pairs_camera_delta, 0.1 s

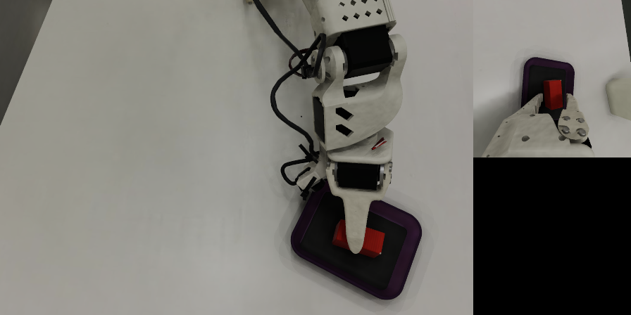R 112 61 352, 15 85 51, -37 52 -76, 32. Camera 379, -3 -42 -91

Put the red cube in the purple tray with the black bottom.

position x=+1 y=-9 z=-12 rotation rx=-0.2 ry=+0.3 rz=+0.1 grip=+3
